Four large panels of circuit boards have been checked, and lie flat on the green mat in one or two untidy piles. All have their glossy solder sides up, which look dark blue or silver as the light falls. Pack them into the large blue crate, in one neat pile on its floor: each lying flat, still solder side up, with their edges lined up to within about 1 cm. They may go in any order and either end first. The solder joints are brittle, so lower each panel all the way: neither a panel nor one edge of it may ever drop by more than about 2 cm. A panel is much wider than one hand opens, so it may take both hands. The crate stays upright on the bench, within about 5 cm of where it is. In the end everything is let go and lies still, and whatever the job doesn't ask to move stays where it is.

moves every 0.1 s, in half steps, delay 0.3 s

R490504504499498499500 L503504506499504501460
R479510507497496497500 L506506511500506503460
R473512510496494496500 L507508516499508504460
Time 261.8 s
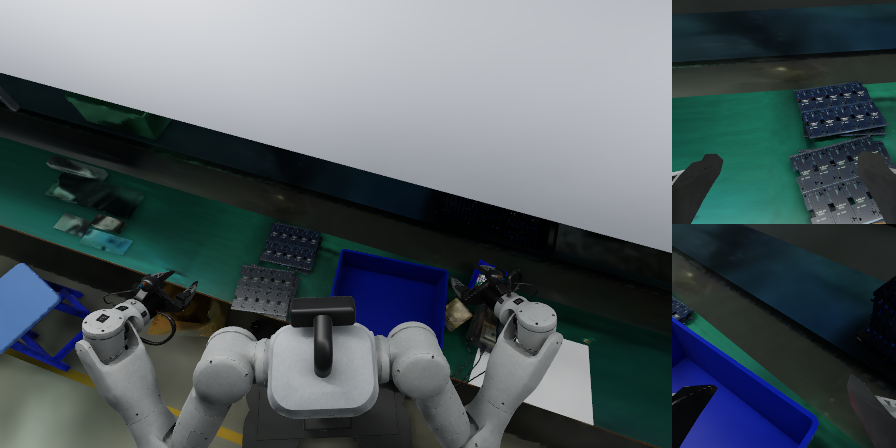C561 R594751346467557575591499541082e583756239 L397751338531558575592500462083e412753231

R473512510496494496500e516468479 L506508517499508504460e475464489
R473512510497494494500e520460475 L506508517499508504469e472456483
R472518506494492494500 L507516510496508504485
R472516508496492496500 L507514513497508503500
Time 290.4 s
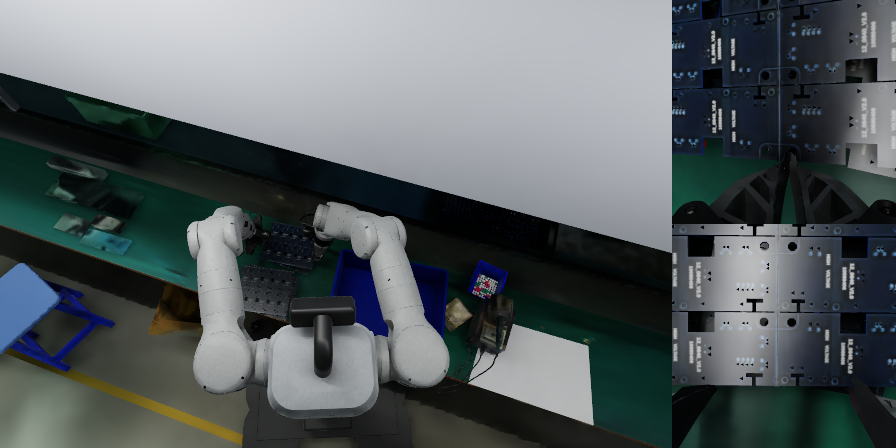C561 R486827396482598504520499598083e529705347 L437828404526594522482527406005e431703343

R465488501501500510500 L525498497
R466486503501498510500 L525498497
R466486503503498508500 L525500497499502496500e496502499
R466486503501498507500 L525498497499502496500e496502499
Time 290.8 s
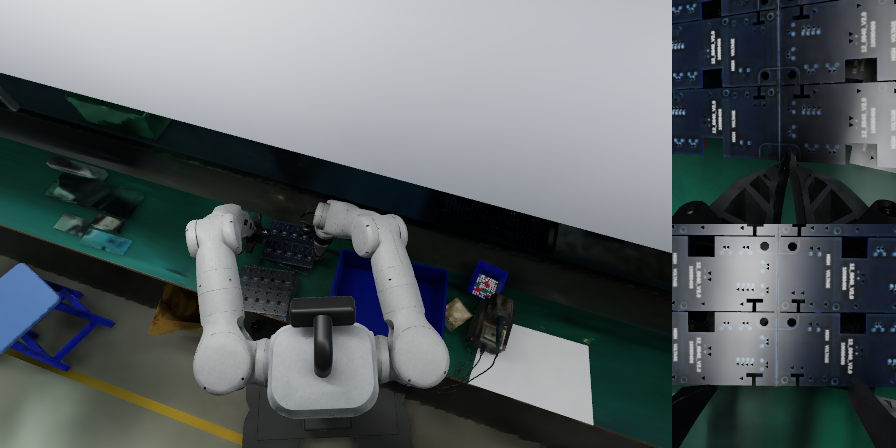C561 R486825396482598504520500598083e529703347 L437826405526594522481527406005e431701343

R467488504501500507500 L527498499499502493500
R467488504501500507500 L528498500499502493500
R469488503500500508500 L530498499500502494500
R469488503501498510500 L528498497500502494500
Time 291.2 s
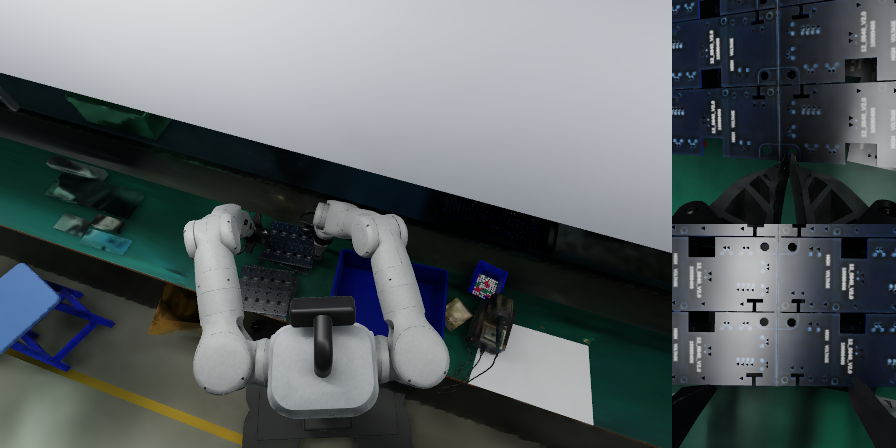C561 R485825396482598504520499598083e529703347 L437826404525594522481527405005e430701343

R469490503503498508500 L530498496500504494500
R469490503501498507500 L528498497499504493500
R467488501501498507500 L528498497499502493500
R467488504501498507500 L528500497500502494500
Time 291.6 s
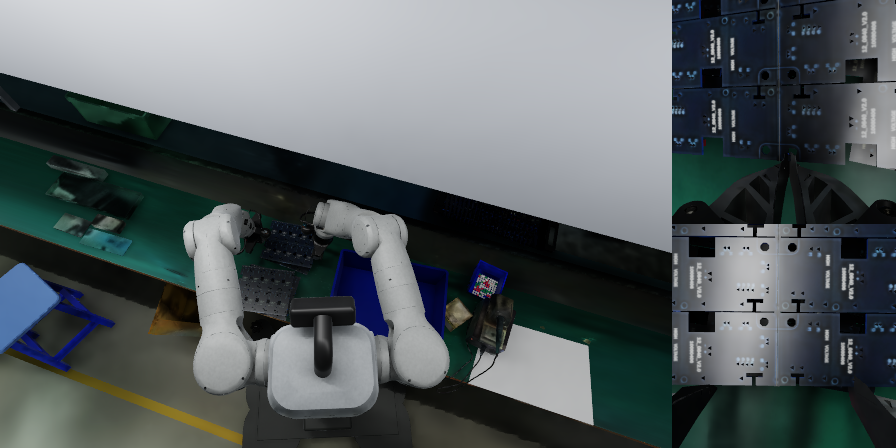C561 R485825396481598504520500598083e529703347 L437826405525594522482527405005e430701343

R469488503501498507500 L530500496500502494500
R467488501501498507500 L528500494500504494500
R467490501501500507500 L530498496499504493500
R467490501501500507500 L530498496497502494500
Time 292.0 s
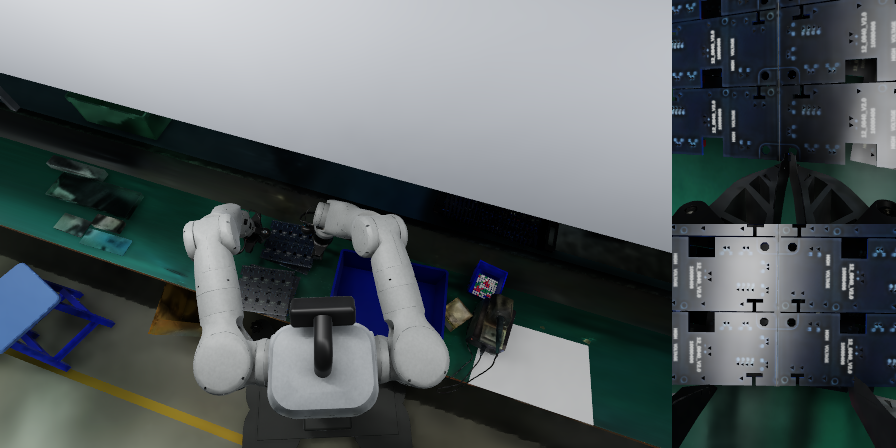C561 R485825396482598504520499598083e529703347 L437826405526594522482527406005e429701343

R467488501501498510500 L528498497499502496500
R467488501501498510500 L528500497500504494500
R469488503501500507500 L530498496500504494500
R469488503501500507500 L530498499499502493500
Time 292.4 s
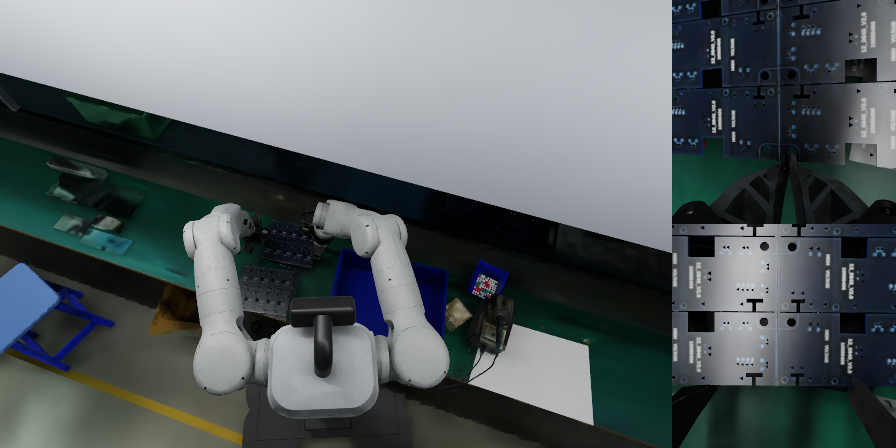C561 R485825396482598504520499598083e529703347 L436826405526594522482527405005e429701343

R469488503501498507500 L528498497499502493500
R467488504503498508500 L528498497500504494500
R467488504503498508500 L528498497500504494500
R469488503500498508500 L528498497500502494500
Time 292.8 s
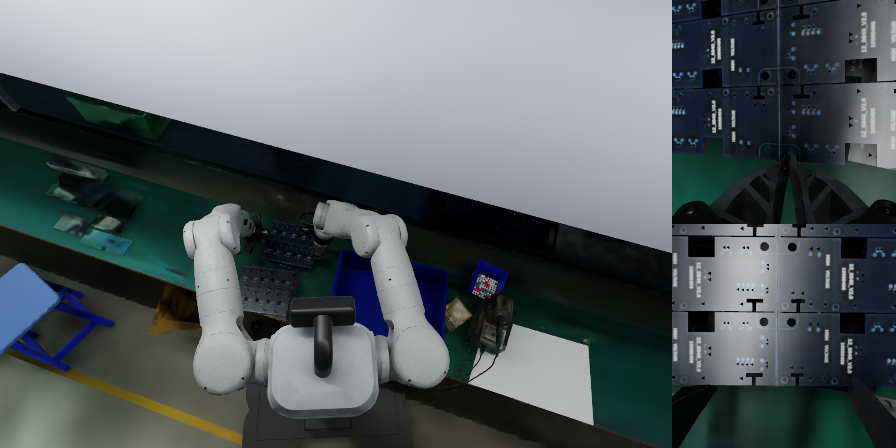C561 R485825396482598504520500598083e529703347 L437826404526594522482527405005e430701343

R469488503500498508500 L528498497500502494500
R469488503503500508500 L528498497499502493500
R469488503503500508500 L528498497499502493500
R469488503500498508500 L528498497500502494500
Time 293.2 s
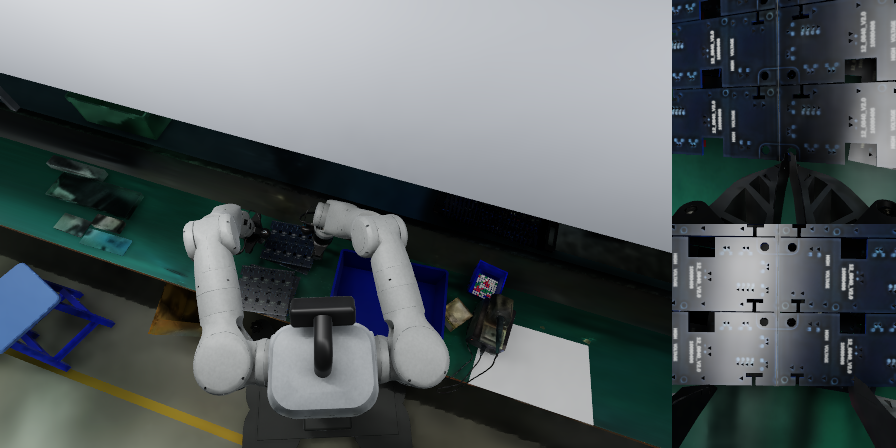C561 R485825396482598504520500598083e529703347 L436826404525594522481527406005e429701343

R469488503500498508500 L530498499500504494500
R469488503501498507500 L530498499500504494500
R469488503503500508500 L530498499500504494500
R469488503503500508500 L530498499500502494500
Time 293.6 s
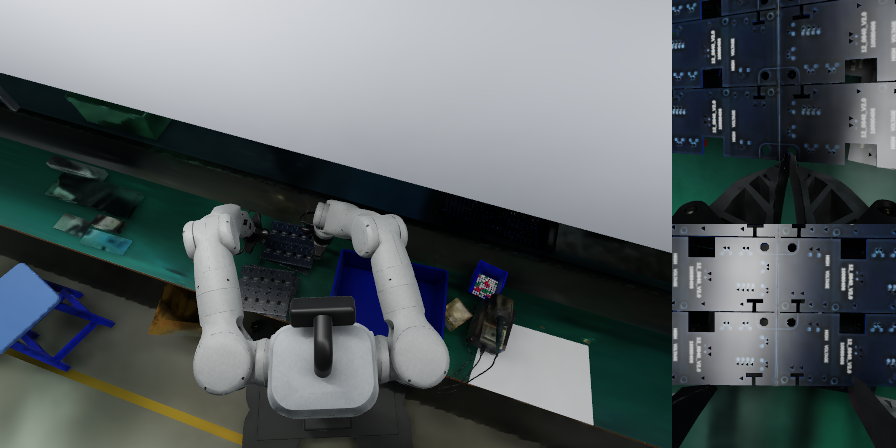C561 R485825396482598504520500598083e529703347 L436826404526594522482527405005e429701343

R467488501500498508500 L528498497497502494500
R469488503500498508500 L528498497497502494500
R469488506501498507500 L530498499500504494500
R470464501501498507500 L531472497500504494500
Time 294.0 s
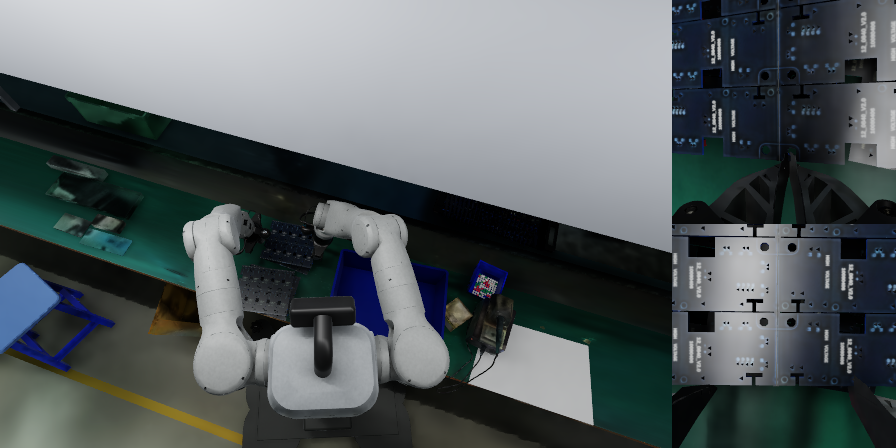C561 R485825395482598504520499598083e529703347 L436826404526594522482527405005e429701343

R473436498501498507500 L531446494500502494500
R482402482503500508500 L537412480500502494500
R489386463501500510500 L543394463500504494500
R497382452503502508500 L548388452501506496500e486386455
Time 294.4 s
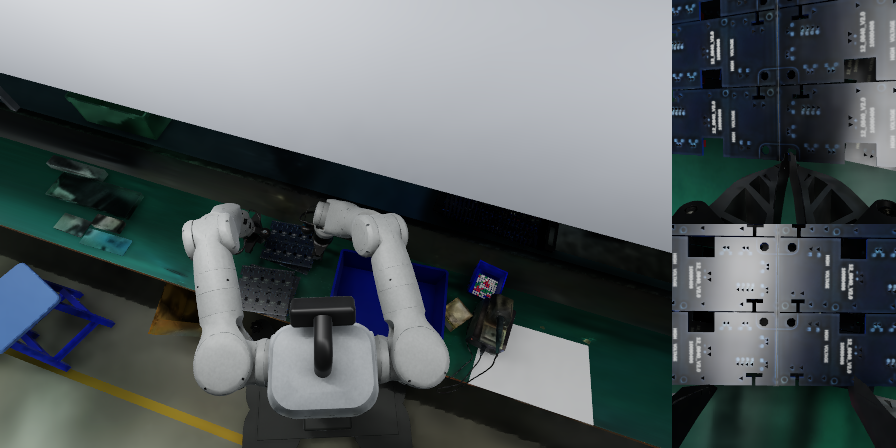C561 R486822395482598504519500598083e530699347 L437823404526594521482526405005e429697342

R502386445503502508500 L551390446501506496500e483390446
R510394436501502507500e565404458 L560392444501506493500
R513398434503504506500e572412451 L560398441500508494500
R520408427501506507500 L567410437501510496500
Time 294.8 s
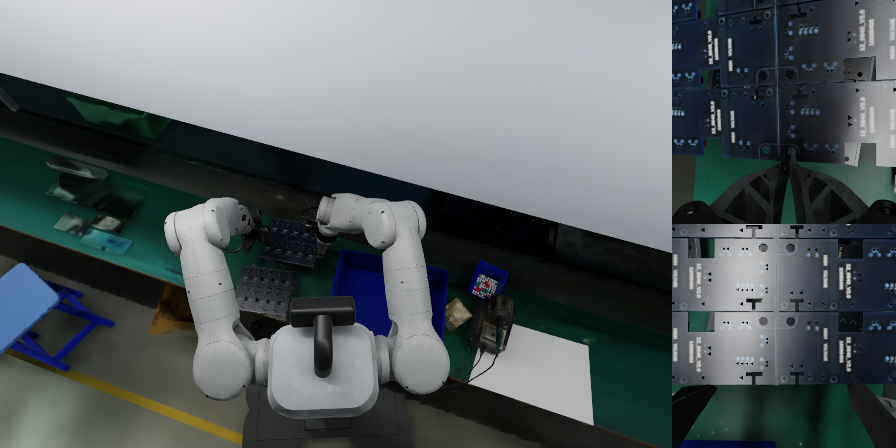C561 R490803387481598504521500598083e537679342 L441805396525594521480526405005e429678336

R529416424501506507500 L574420432501512496500e500428435
R521448448503504506500 L565450452501510496500e495458458
R509478475503502506500 L552476476500508494500
R500490483501502507500 L544492482500506494500
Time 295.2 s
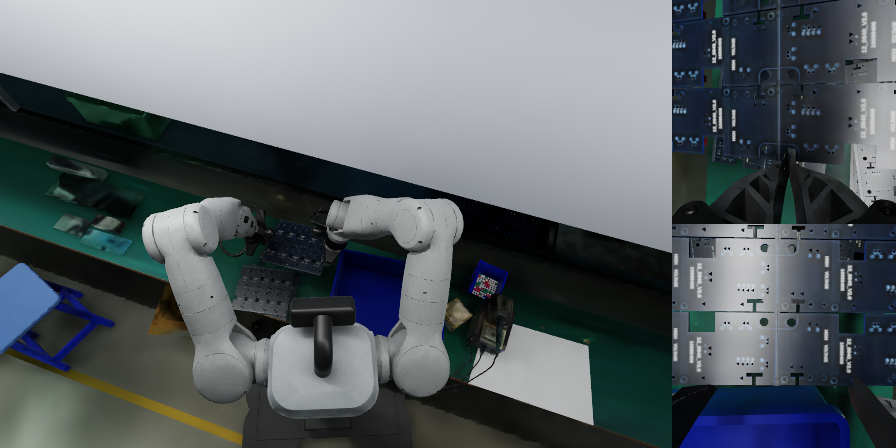C561 R498785372481598505525500597083e549662333 L449787383527594520477526406005e429661325

R500490483501502507500 L544494482501506496500
R501490484503502506500 L544492482500506497500
R501490484503502506500e528496489 L544492482499506496500
R501490484501502507500e531498489 L544492482500506494500
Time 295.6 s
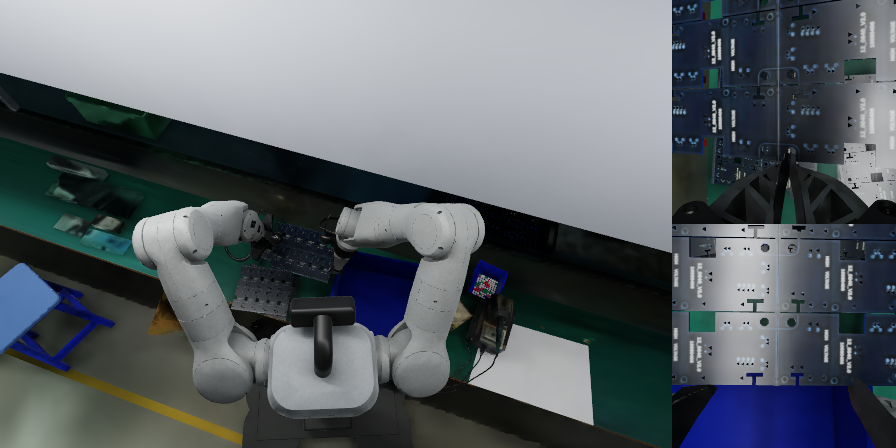C561 R504782365481598506528500596083e556657327 L456783378528594519474527407005e428657320

R500490486501502507500 L543494480501506496500
R503492489503502506500 L545496483500506497500
R504494490503502506500 L547498485499506496500e501500501
R506496492503500506500 L547500485499506496500e497502503
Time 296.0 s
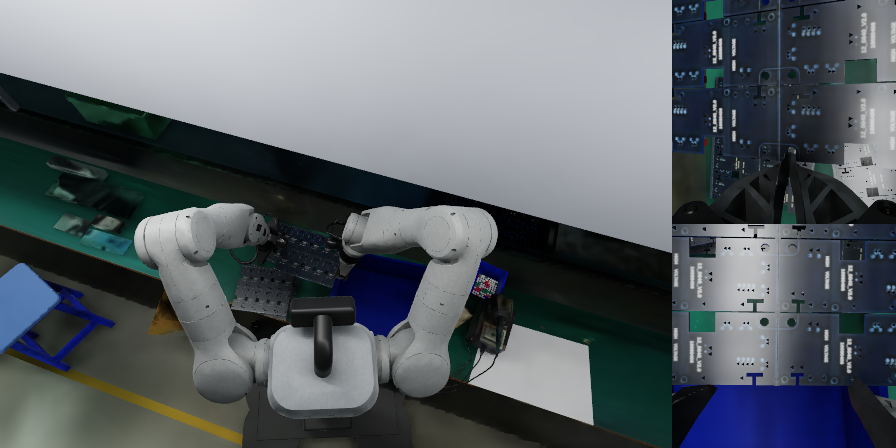C561 R508782361481598506530500595083e560656325 L461783375529594518472527408005e430655320

R506496492503500506500 L548500483499506496500
R506496492501502507500 L548500483500506494500
R506496492501502507500 L548500483500506494500
R506496492503502506500 L548502483499506496500
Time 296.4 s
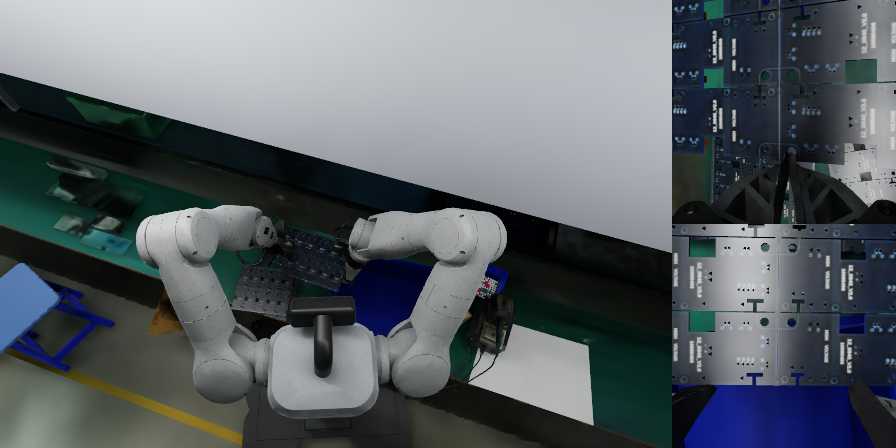C561 R514782357482598507533499595083e564655322 L466783373529594518470526408005e431655320

R506494492503500506500 L548502483500506497500
R497492497503500506500e523504492 L537500486500506497500
R497494497501500507500e525506492 L538498487499506496500e499504504
R503496497503500506500 L544500487499504496500e500506506
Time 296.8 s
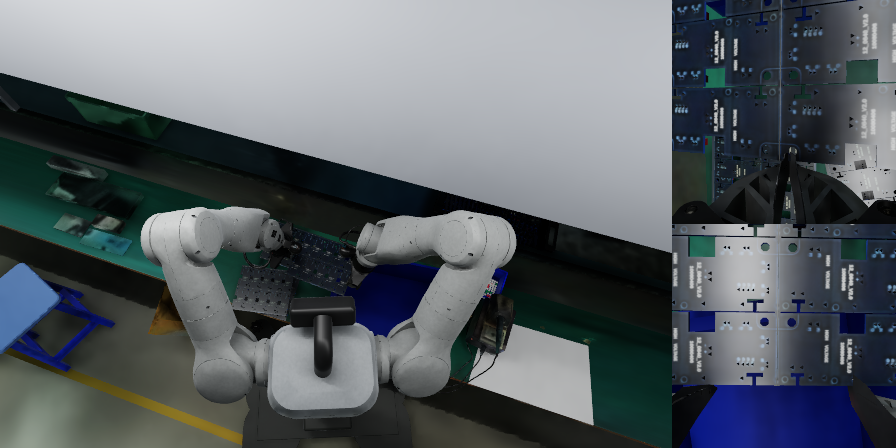C561 R518783354482598507535500594083e567654320 L471784371529594518468527409005e433655321

R509498494503502506500 L551500486500504494500
R507496496503500506500 L550500485500506494500
R507496496503500506500 L548500483499506496500
R507496496501500507500 L548502483499506496500
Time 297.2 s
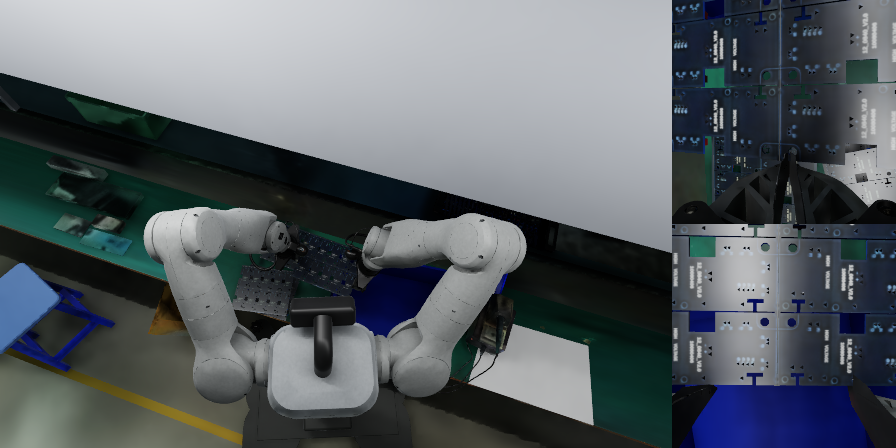C561 R523784352482598507536500593083e571655319 L476784370529594517467527409005e434656322

R507496496501502507500 L550502485499506496500
R507496496504502507500 L550500485499506496500
R499494501504500507500e523504489 L540498489499504496500
R499494501503500506500e523506489 L538500487499504496500e501506507
